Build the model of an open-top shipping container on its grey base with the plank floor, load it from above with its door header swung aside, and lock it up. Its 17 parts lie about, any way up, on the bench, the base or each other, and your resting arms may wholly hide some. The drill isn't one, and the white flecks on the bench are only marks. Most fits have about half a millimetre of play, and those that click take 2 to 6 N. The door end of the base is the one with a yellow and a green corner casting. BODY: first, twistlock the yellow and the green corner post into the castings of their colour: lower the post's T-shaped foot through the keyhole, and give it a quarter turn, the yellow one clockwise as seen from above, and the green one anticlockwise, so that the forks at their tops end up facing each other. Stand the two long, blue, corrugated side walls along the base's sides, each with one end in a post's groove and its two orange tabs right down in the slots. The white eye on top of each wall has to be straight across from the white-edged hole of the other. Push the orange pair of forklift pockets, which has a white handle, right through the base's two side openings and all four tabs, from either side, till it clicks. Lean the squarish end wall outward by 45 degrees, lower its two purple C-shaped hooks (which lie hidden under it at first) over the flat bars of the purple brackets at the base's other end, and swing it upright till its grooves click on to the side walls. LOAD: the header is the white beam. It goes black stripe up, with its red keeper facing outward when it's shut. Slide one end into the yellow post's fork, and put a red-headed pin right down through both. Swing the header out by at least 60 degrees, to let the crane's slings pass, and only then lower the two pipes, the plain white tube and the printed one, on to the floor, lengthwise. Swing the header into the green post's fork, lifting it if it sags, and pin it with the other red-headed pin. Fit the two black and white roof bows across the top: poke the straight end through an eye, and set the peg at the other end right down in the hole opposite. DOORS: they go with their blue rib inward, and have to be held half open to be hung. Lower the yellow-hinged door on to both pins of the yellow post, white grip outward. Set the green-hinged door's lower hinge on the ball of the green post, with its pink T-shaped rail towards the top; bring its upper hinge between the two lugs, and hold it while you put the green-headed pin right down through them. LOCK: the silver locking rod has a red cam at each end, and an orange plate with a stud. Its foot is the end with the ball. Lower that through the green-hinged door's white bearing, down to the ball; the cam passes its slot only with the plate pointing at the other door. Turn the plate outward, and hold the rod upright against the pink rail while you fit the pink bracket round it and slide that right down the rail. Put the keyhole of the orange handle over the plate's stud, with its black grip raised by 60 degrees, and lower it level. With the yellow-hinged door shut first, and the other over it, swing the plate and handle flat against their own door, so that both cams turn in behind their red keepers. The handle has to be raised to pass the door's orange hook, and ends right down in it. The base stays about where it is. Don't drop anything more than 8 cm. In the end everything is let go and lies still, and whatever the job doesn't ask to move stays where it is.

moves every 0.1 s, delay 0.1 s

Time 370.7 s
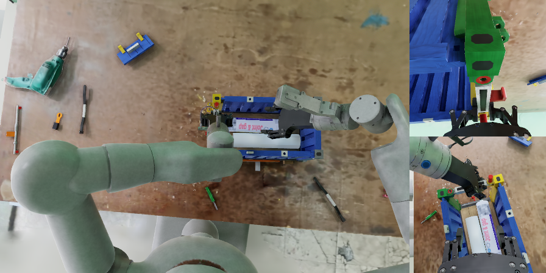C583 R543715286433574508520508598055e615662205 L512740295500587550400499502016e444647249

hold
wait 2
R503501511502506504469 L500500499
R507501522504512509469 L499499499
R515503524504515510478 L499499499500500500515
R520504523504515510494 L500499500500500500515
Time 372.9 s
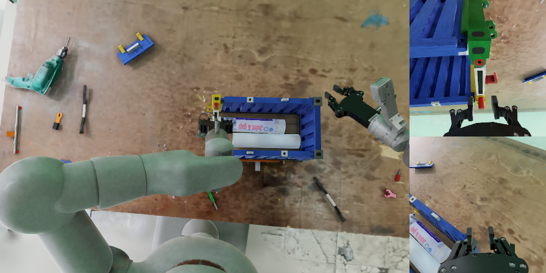C583 R593723309448551569581502559025e628683183 L510729289502589546400503499029e439639241

R537506498502510498500e502513485 L491487495493494492500e481493488
R537507497501510497500 L491486498494494492500
R538508497500510497500 L491488497493494492500
R537504497502510496500 L491488497493494491500
R538504496502510495500 L491486498493493491500
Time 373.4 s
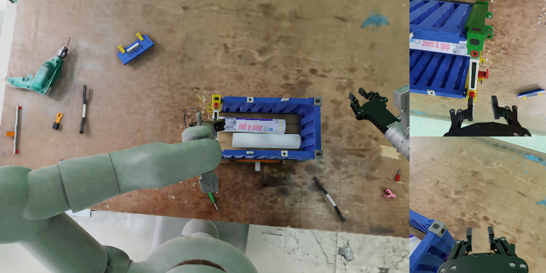C583 R612726308465551578590496543025e628687176 L506724286511593534402516487029e428639238

R530503496502508496500 L492487499494494492500e483499491
R530504497502508496500 L491486500493493491500e481500489
R533506496502509495500 L488485500492491489500
R531508495502509495500 L486484500491490488500
R527510495503508496500 L486484499491490487500
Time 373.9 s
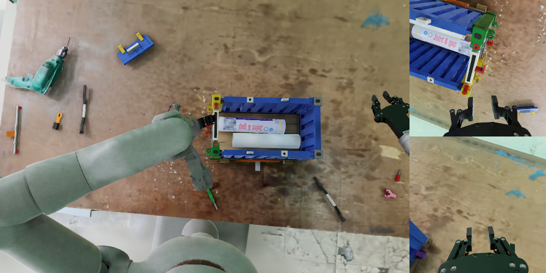C583 R629728306482550585595486528025e628689171 L500717285523595523409529471029e416642234

R523515493503507497500 L486483499491490487500
R523520490502507499500 L486483498491491488500
R522524485502507501500 L489484497492492488500
R521525481502508502500 L491485495493493489500
R517523482501506502500 L493488495494494491500
